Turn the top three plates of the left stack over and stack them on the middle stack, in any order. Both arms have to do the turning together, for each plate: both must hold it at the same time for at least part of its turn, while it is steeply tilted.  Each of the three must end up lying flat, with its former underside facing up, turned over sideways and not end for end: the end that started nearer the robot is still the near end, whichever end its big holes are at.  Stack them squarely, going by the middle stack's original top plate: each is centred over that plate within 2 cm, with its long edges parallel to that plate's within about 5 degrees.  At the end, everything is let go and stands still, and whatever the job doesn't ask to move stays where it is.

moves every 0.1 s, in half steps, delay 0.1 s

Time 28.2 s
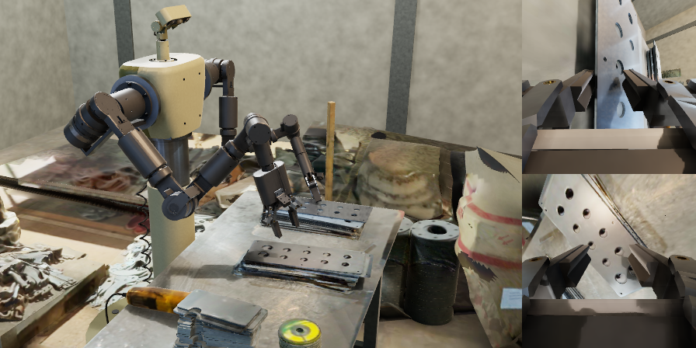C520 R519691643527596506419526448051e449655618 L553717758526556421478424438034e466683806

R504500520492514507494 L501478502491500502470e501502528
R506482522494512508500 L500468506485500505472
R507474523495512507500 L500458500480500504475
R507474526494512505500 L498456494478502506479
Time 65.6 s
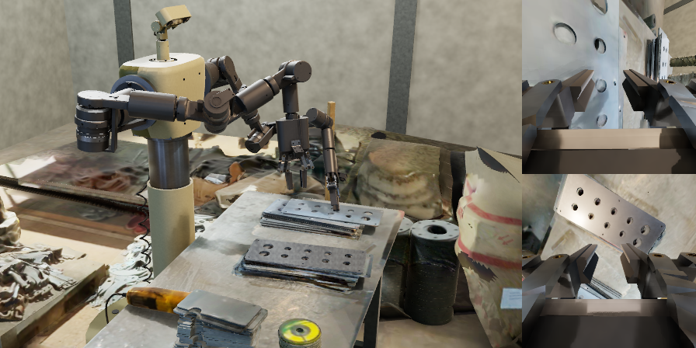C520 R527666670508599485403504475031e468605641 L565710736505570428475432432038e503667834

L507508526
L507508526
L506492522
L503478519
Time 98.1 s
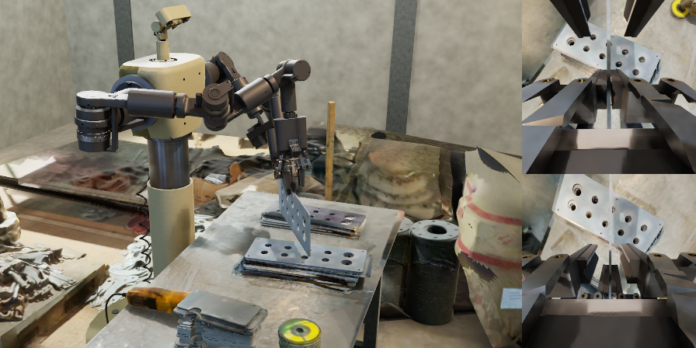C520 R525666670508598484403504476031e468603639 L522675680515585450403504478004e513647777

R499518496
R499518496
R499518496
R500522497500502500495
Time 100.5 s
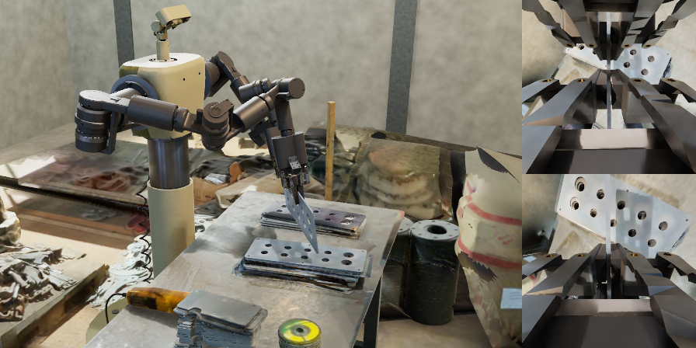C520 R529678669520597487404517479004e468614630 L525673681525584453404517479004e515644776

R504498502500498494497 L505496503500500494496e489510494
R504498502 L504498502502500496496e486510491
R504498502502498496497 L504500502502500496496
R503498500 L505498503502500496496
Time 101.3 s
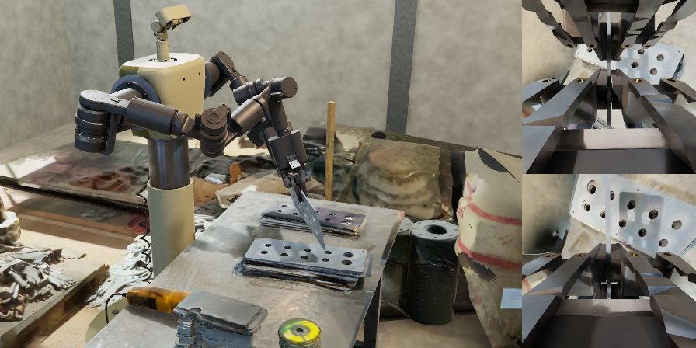C520 R532676670529595489406526480004e467617626 L528672681532582453406526479004e514644774

R501500502502498496497 L504500502502498496496
hold
Re500490497
Re502488499
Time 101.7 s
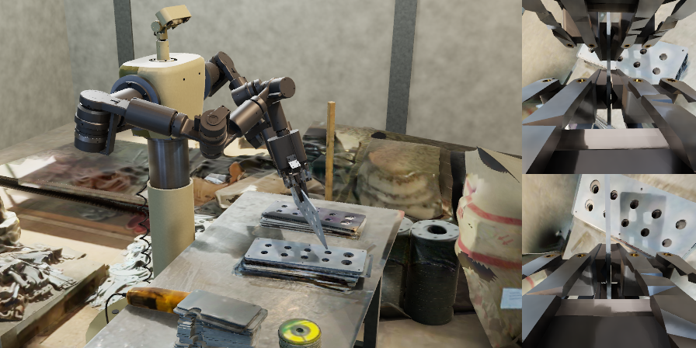C520 R532676670531595490406529480004e467617625 L528671681534582454406528480004e512645773

hold
hold
hold
L501500502500500500514
L501500502500500500513
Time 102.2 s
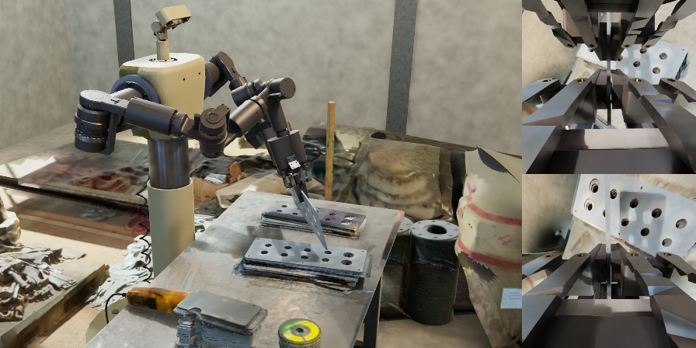C520 R532676670531595490406529479004e467617624 L528671681534582454406528479005e512645773

L501500502500500500511
L503502503
L503502503
hold
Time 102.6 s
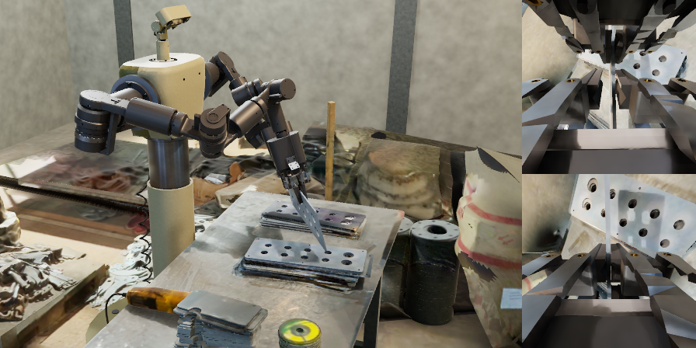C520 R531677670530595490406528479004e467617624 L528671681534581453406527479016e512645773

hold
L491480514500500500517
L483460523500500500517
L481454527500500500518
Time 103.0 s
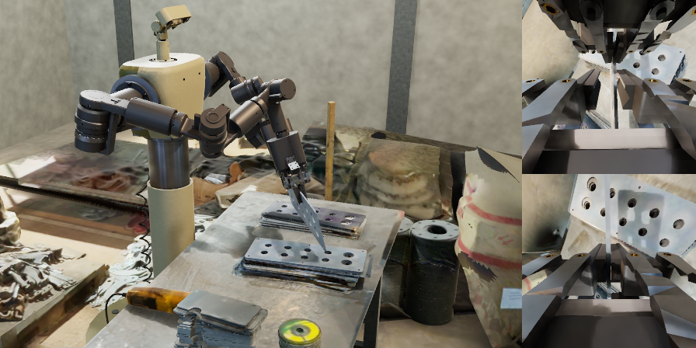C520 R531677670530595490406527478004e467617624 L527667683535581453406528479026e513644773

L478454527501500502509
L521452521501500502505
L563450517
L542472511
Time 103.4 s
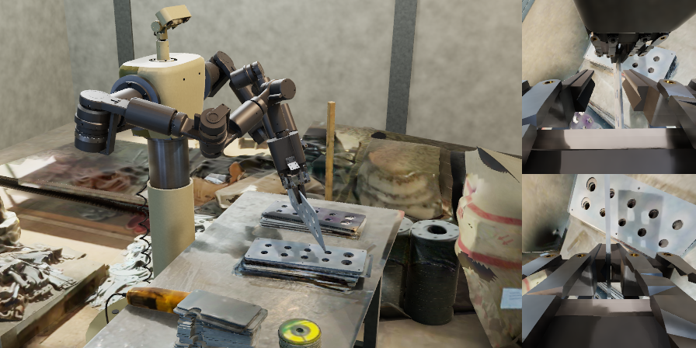C520 R531677670530595490406527478004e467617624 L529657687534581453406528479038e515639771

L508494503
hold
hold
R496502490502488493497
R493504480504476486497
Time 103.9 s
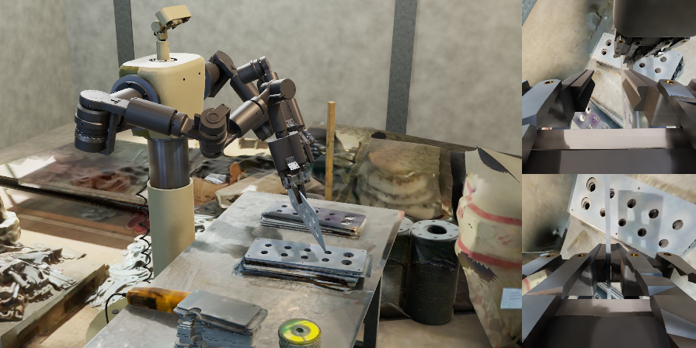C520 R531677670531595491407528476004e466617622 L533654689535581454406528478038e517636772

R494506478502482490497
R496506477502484490497
R494506478505476485497
R496506480505484490497
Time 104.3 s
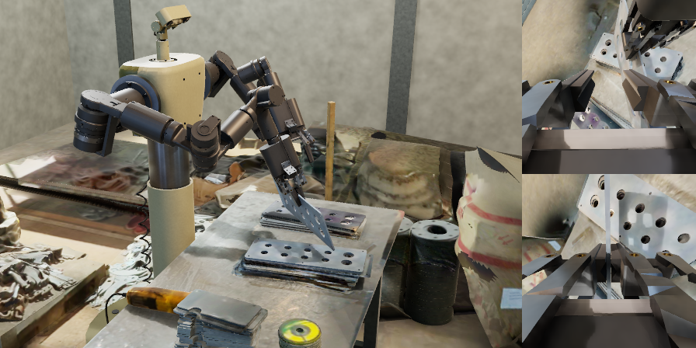C520 R530678666541591500415538462004e462622609 L533654689535582454406528478038e517636772

R497508479506486492497
R497508479508478488497
R496506480503484492497
R499506477505486493497
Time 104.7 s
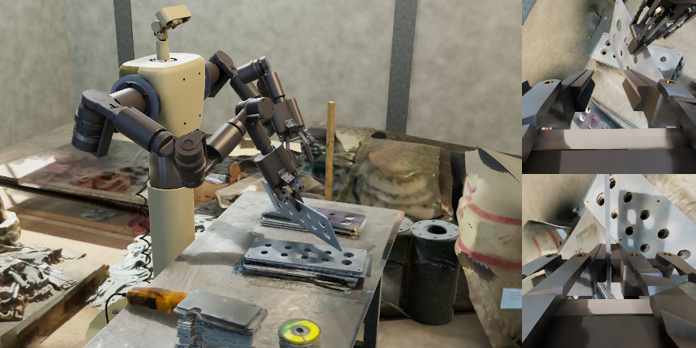C520 R529680661547588509424545453004e454627595 L533654689535582454406528478038e517636772

R500508479509478489497
R500508482506486492497
R501508480506488492497
R501508480509480489497
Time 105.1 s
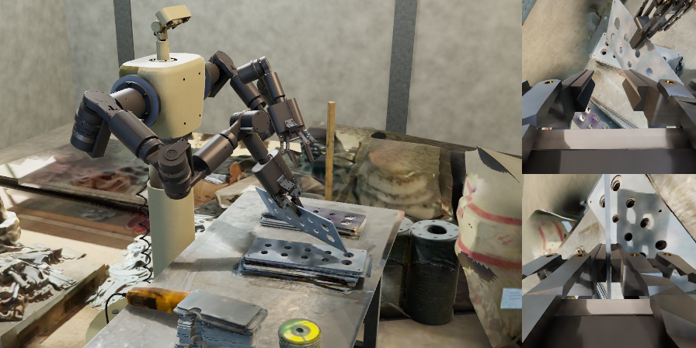C520 R529681657551584520434552446004e446631585 L533654689535582454406528478038e517636772

R500508482508486493497
R501508480509486495497
R504508480511480491497
R503506482509488495497
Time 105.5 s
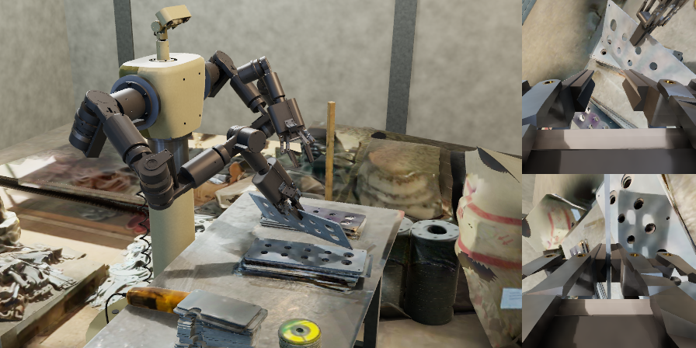C520 R529683653552579532447560440004e437634577 L533654689535582454406528478038e517636772

R503508482509488495497
R504508483510482494497
R504508486510490496497
R505508485510488496497
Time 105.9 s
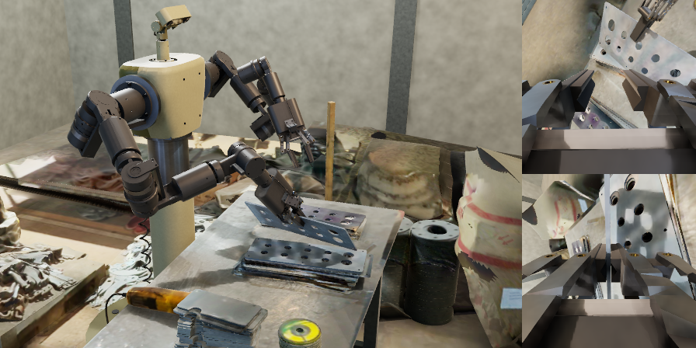C520 R530685649552575542456565438004e429636573 L533654689535582454406528478038e517636772

R507508483510482494497
R505506488510488496497
R507508486511488498497
R508508485515482495497
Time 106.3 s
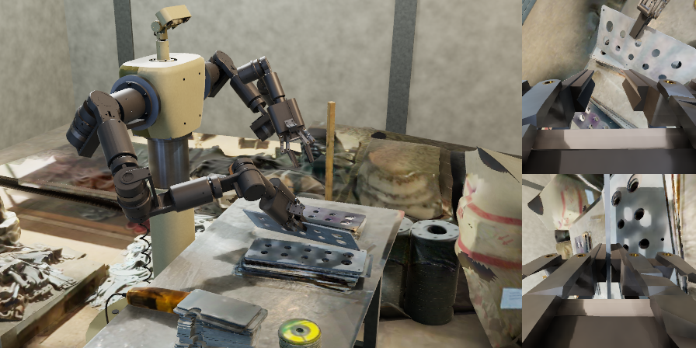C520 R531687645549570553467570437004e426639572 L533654689535582454406528478038e517636772

R506506489511488498497
R505506490510488499497
R509508486512482495497
R508504491511488498497
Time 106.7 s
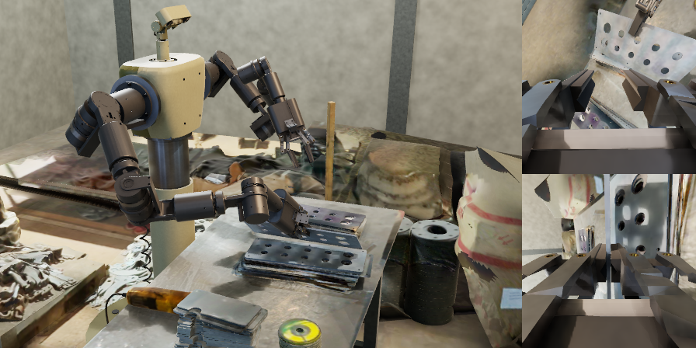C520 R533691640543564564479576439004e428642575 L533654689535582454406528478038e517636772

R509504495513488499497
R511508491514482498497
R509504492510488499497
R505504503506496500497
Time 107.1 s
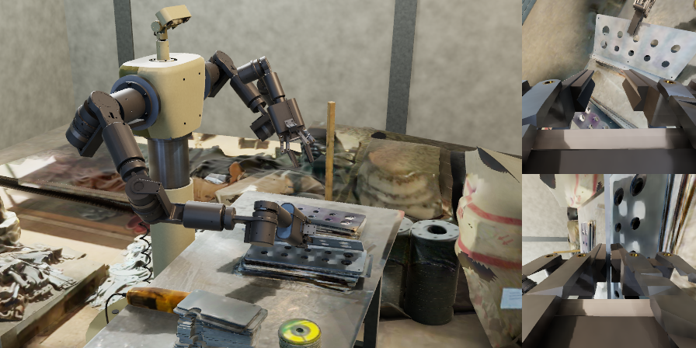C520 R535693638537559572485580442004e432643579 L533654689535582454406528478038e517636772

R501512504
R498518501
R498518501
R500514500502500499514
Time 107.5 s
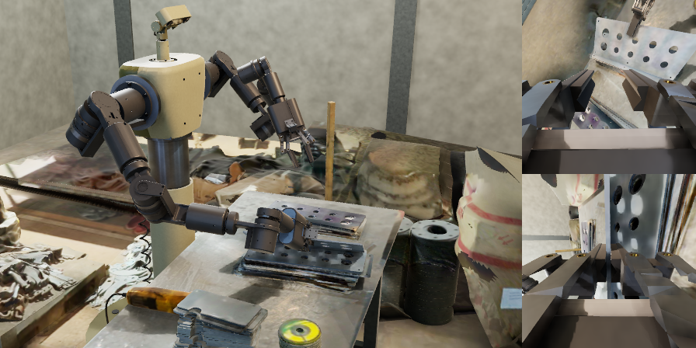C520 R536695638537557574486582444004e434644581 L533654689535582454406528478038e517636772

R499512496502500499506
R499510496500500500512
R497510497501500502506
R496516495502500499510
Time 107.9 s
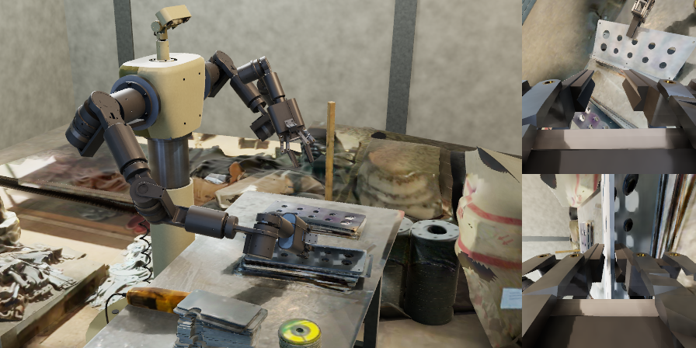C520 R536699637537557573485582444016e434645582 L533654689535582454406528478038e517636772

R496522493500500500506
R496524493500500500508
R498524494500498500505
R495518485501498502505
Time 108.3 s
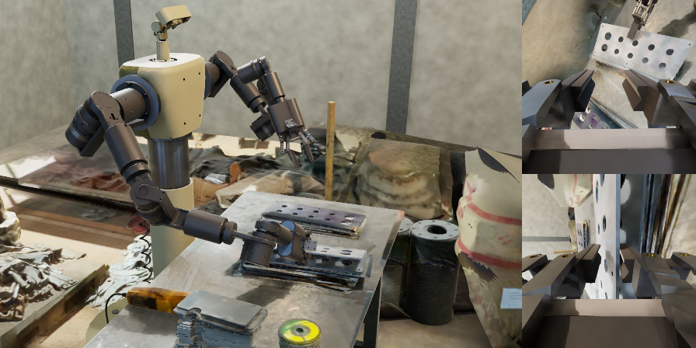C520 R535703635537557573485581444024e434646583 L533654689535582454406528478038e517636772

R493510480
R493506480
R494508478
R494508478
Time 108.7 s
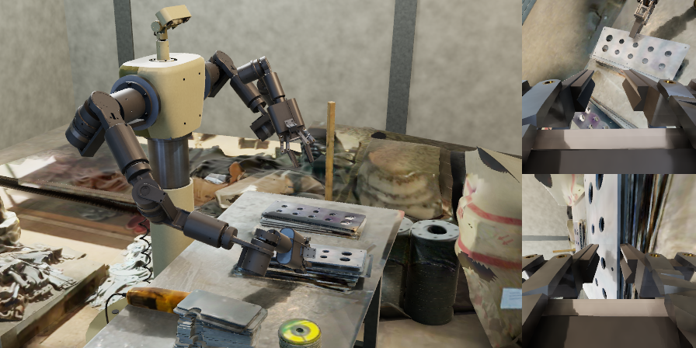C520 R534706631536557574485582444027e435646584 L533654689535582454406528478038e517636772

R493506480e497504500
R494506478
R493508477
R492510478
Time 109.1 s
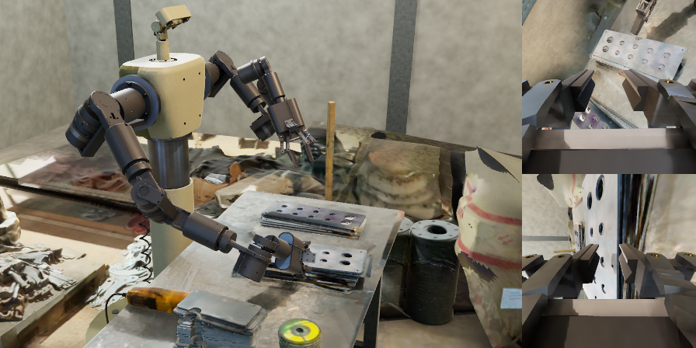C520 R533707626537556574486582445028e436645584 L533654689535582454406528478038e517636772

R484506490
R474500501
R482500500
R484504509
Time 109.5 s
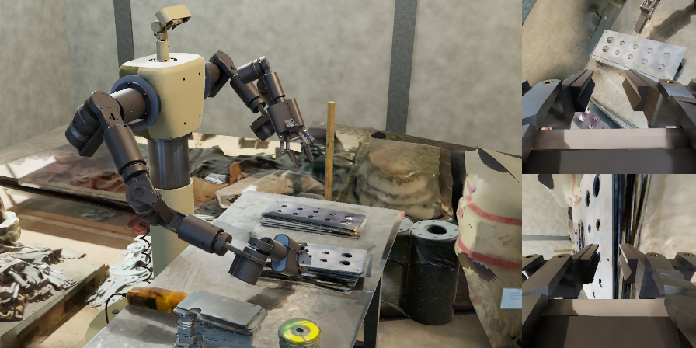C520 R530707624537556574486582445028e433646582 L533654689535582454406528478038e517636772

R483498517
R485500513
R495502515
R501502523
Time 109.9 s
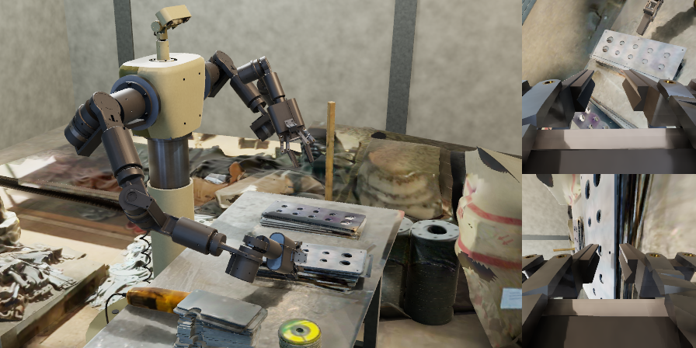C520 R528707627537556574486582445028e429649580 L533654689535582454406528478038e517636772

R502500527
R503500521
R503500519
R503500521
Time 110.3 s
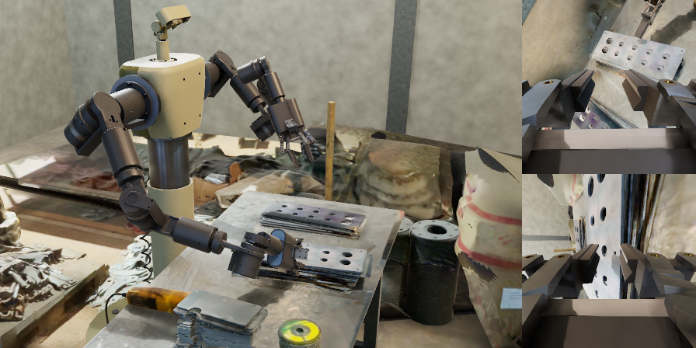C520 R529706631538556574486582445028e428650581 L533654689535582454406528478038e517636772

R500476506500500500505
R495452488500500500505
R493446482
R493444482
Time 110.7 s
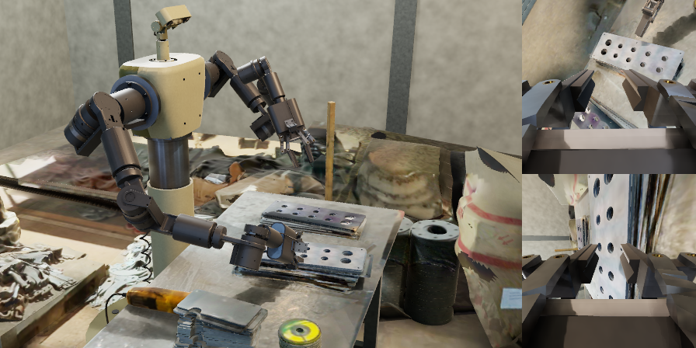C520 R528701632537556574485582445031e427648579 L533654689535582454406528478038e517636772

R496468490
R499494498
hold
hold
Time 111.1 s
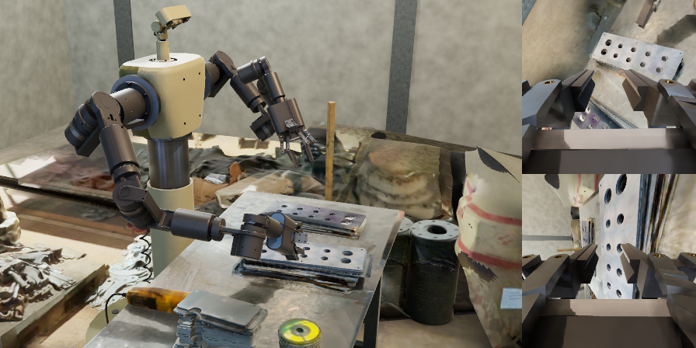C520 R528694630538556574486582445031e427646576 L533654689535582454406528478038e517636772

hold
hold
hold
hold
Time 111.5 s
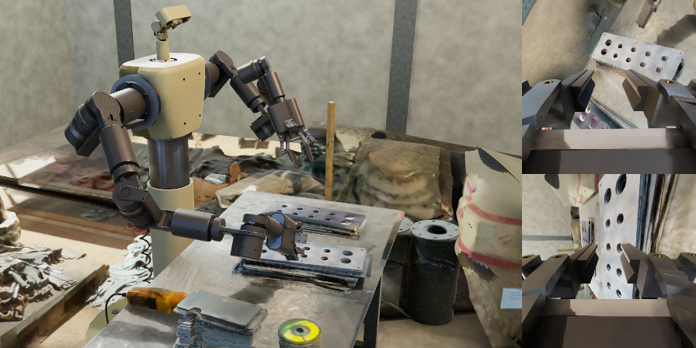C520 R528694630537556574486582445031e427646576 L533654689535582454406528478038e517636772

hold
hold
hold
hold
